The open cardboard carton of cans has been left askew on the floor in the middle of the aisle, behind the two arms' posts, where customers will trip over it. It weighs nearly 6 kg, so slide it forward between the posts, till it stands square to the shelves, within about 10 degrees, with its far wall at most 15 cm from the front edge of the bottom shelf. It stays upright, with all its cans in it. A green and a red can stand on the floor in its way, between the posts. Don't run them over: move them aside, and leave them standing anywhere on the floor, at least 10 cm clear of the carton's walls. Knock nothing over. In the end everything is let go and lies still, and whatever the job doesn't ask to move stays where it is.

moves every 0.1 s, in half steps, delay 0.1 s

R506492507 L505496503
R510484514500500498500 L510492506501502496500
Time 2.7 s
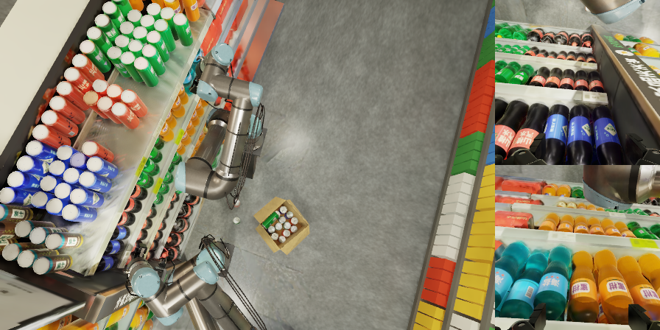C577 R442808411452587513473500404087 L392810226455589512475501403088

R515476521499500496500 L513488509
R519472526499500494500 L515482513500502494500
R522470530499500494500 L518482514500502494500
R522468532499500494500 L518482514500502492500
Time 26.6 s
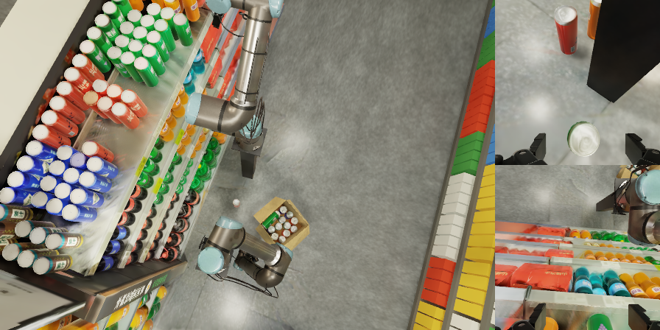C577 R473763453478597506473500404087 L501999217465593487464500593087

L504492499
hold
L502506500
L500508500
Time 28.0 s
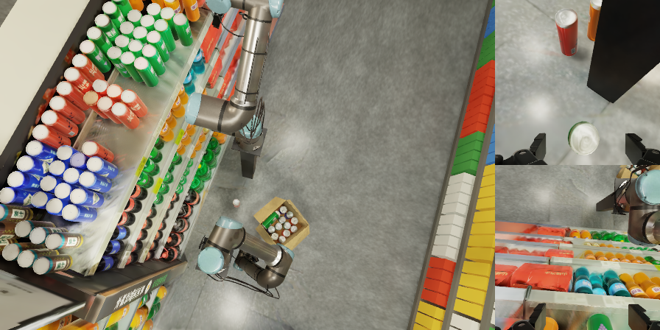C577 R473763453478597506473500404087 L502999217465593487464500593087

R627604607475532483500
R713678653459552477500 L504500499
R689660632464546480500
R647624595473534484500
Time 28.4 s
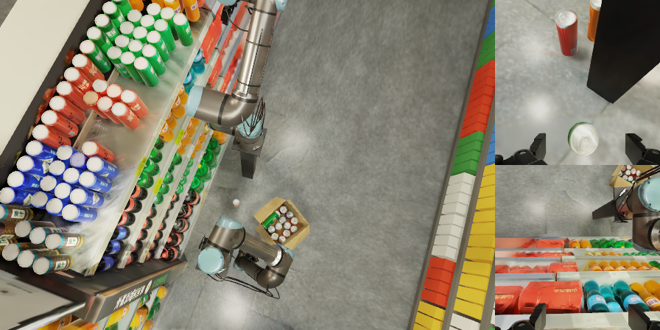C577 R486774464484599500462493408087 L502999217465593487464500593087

R701674595464544480500
R657638568471534484500
R747724573455552476500
R700684549465542482500
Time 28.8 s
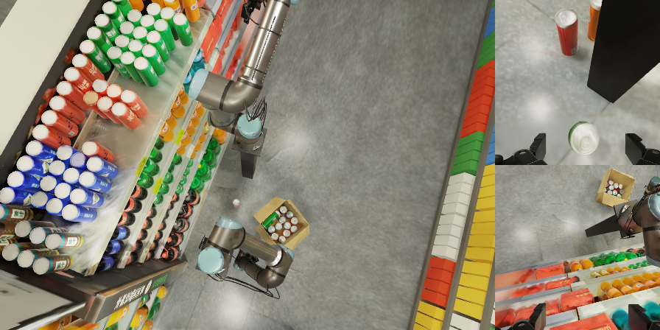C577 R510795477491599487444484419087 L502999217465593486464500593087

R654644532472532486500
R714712509460544479500
R669668499467536483500
R746762462451552475500
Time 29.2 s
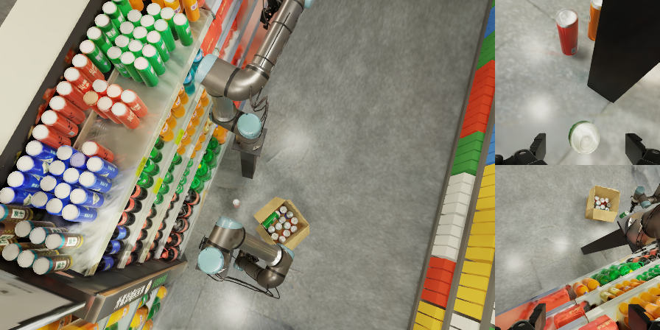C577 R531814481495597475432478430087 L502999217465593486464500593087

R694712460460542481500
R645662462469532485500
R679718415458540481500
R636672427468530485500
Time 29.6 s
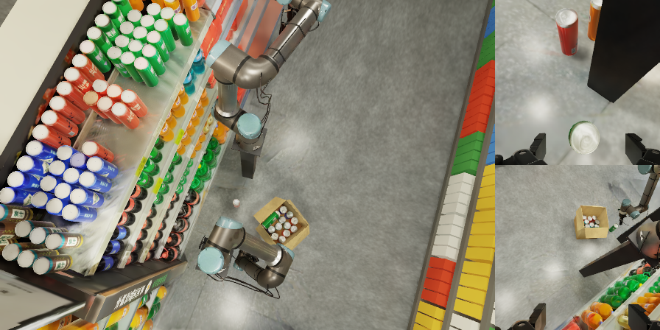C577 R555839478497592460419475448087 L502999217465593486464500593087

R677746366452544479500
R635694386461534485500
R645738330450540481500
R604680363462530487500
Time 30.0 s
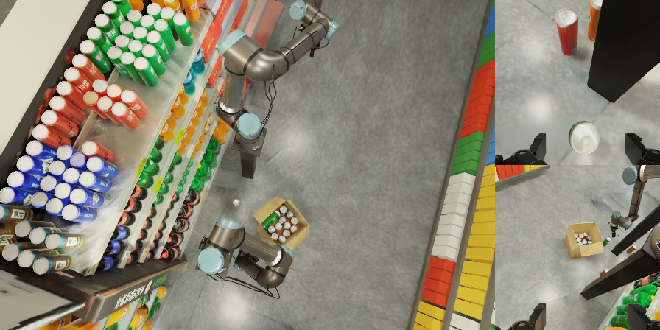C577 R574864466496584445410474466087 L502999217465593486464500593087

R600704323455534484500
R567652362466524488500
R557660338464526488500
R543648339464524488500
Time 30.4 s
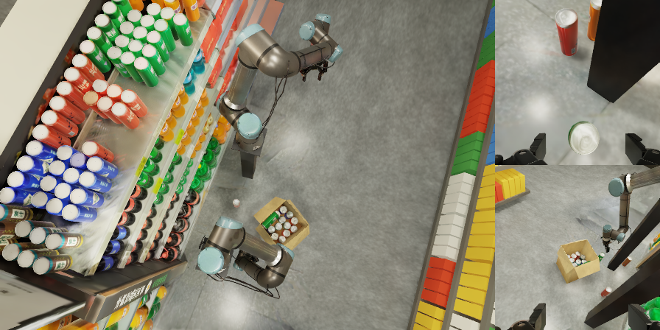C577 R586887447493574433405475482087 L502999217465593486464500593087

R528626357471520491500
R517588395478514493500
R508554434487510497500
R503528464493506498500
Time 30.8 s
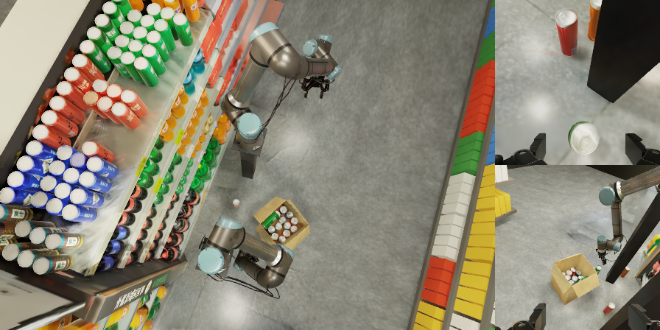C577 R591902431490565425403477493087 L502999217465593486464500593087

R500514482
R500508492
R499504496
hold
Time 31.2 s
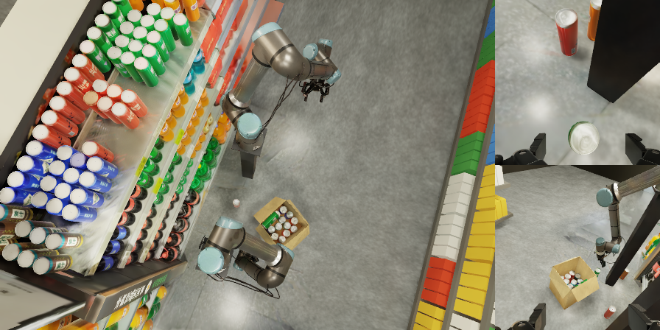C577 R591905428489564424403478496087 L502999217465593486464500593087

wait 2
R501504498
R506518490502504500500
R513540478504512499500
R522566464508522498500
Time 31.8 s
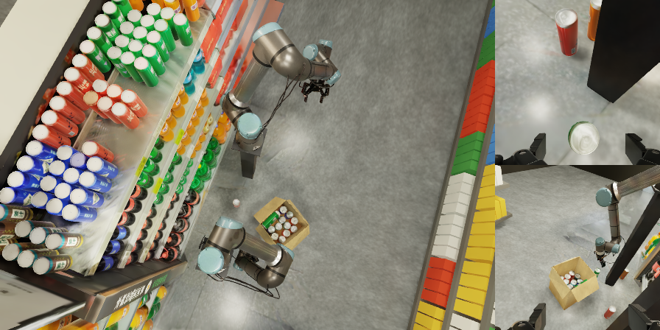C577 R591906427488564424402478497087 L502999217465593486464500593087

R530596445512532497500
R536624427516542496500
R540650410517552496500
R537672392521560493500
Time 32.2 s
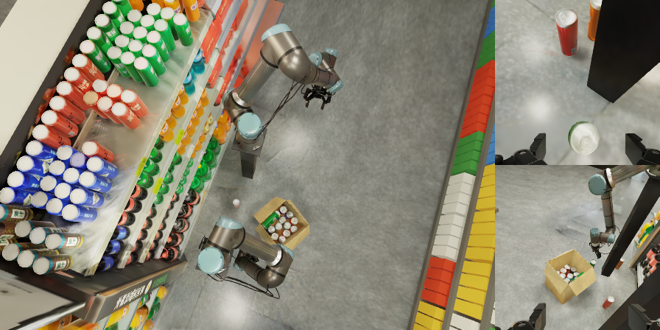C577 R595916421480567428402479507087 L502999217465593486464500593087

R533692376522568490500
R526708362526574487500
R514718350527580485500
R506668383519562487500
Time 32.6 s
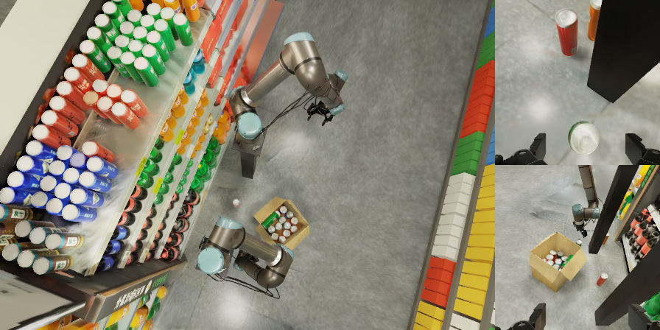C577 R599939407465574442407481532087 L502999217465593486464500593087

R497672379521566486500
R483678374521570485500
R472694363524580480500
R456706354525588475500
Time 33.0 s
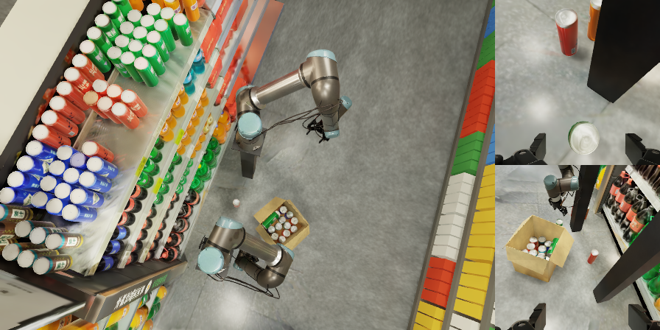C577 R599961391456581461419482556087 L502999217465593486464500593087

R442706356524592471500
R429700363523594469500
R420686376523594468500
R413670390520594466500
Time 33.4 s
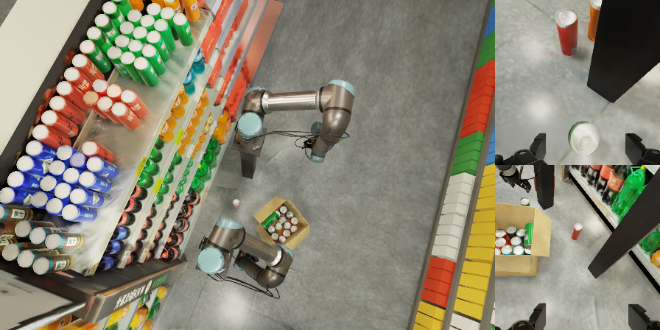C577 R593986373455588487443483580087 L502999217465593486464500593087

R410652405518592465500
R410634419516590465500
R414616435512586466500
R419596448510582467500
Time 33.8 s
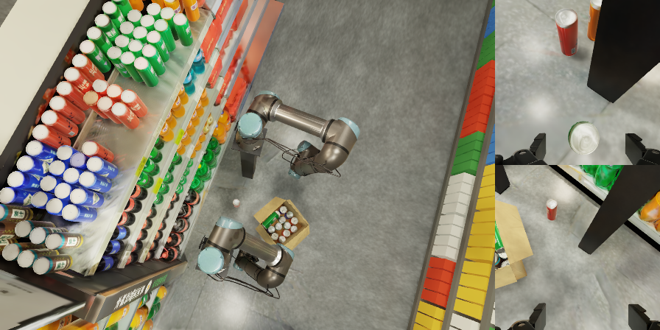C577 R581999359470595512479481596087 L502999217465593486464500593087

R426578461506576468500
R435562469504570468500
R445548477503564470500
R454536482502558473500
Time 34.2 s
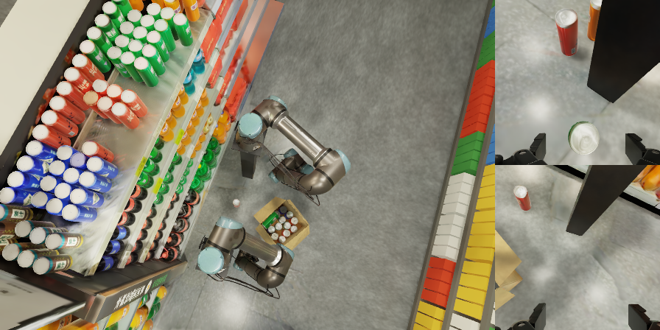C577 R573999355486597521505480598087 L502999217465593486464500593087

R464526486501550477500
R471516491499542480500
R480510493498532484500
R486506495499524488500
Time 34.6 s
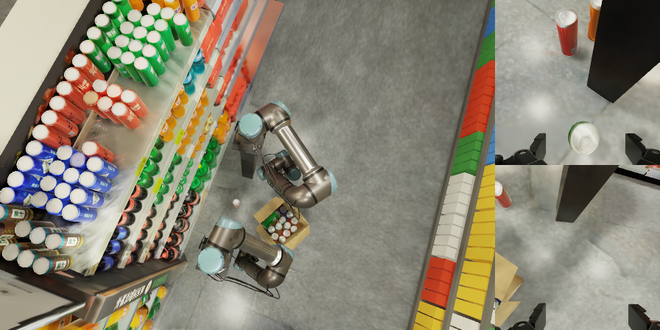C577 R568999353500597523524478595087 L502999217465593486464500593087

R491504498500514494500
R496502499501508496500
hold
hold
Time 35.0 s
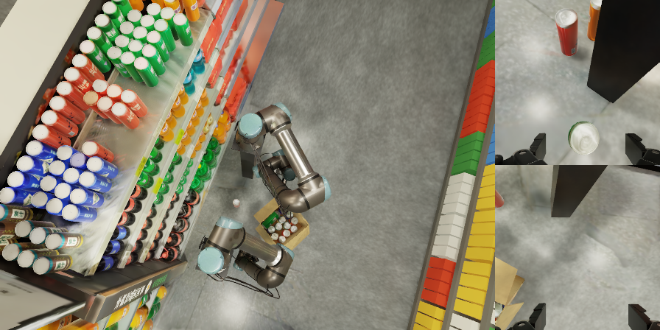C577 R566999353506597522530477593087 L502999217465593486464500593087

hold
hold
R498506492498502500500
R491528473499506502500
R478562444498510507500
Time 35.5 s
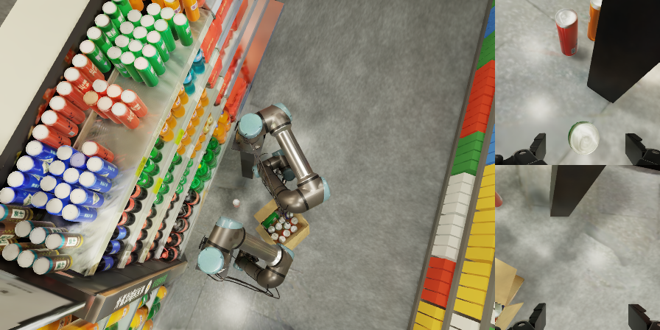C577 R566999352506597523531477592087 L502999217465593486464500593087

R459602409494518510500
R435642378493526514500
R406676352492532518500
R419646380496528516500
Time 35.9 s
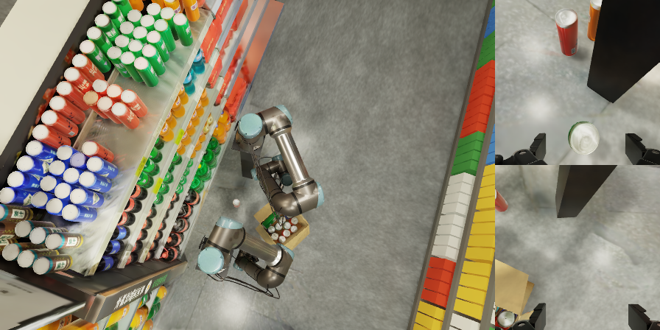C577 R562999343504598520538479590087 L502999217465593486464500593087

R394664372497532519500
R366680368497536521500
R388646396498528517500
R358666391499534521500
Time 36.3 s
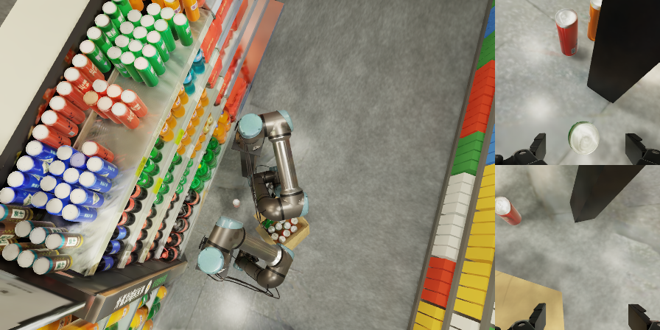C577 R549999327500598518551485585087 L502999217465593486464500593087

R330680396499538523500
R359644420500532518500
R331658426503536522500
R312662439504538524500
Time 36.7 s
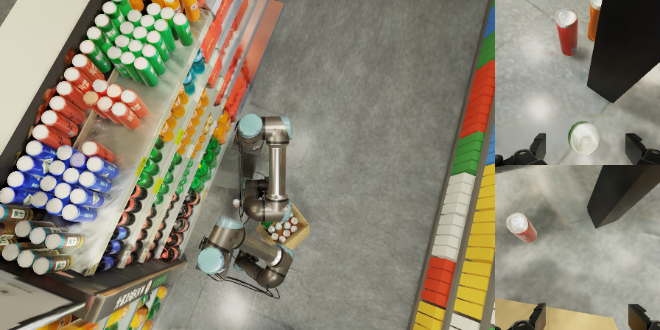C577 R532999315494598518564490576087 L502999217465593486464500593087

R347628455505532519500
R327632469505534519500
R322630486507536519500
R311630501509538520500
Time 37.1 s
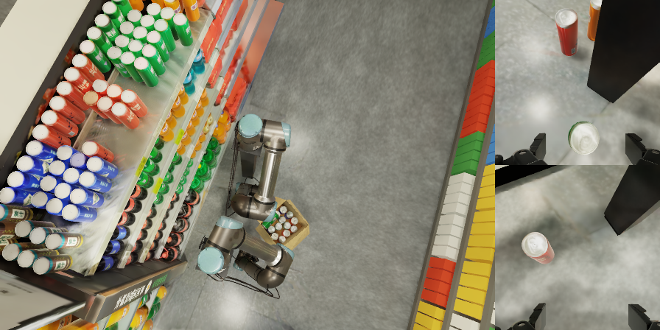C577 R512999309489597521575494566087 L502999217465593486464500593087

R314624515511538520500
R333608525511534518500
R363586528510528514500
R399560525509522510500
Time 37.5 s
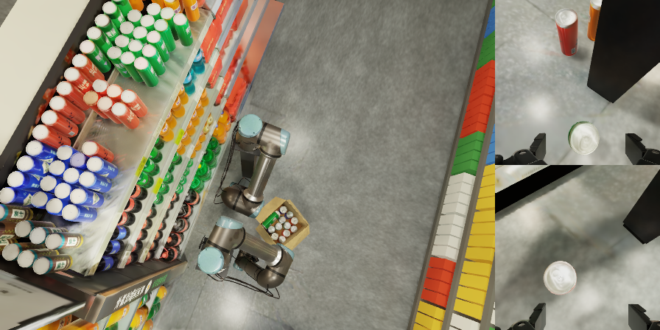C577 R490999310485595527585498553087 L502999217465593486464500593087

R434538518506514507500
R461520510503508505500
R479510505
R490504500
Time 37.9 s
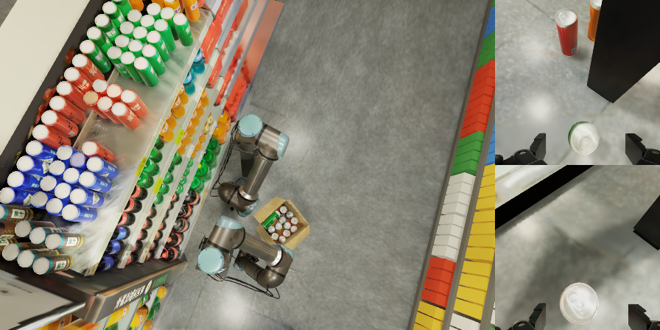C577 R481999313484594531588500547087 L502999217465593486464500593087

R494502500
R496500499
hold
hold
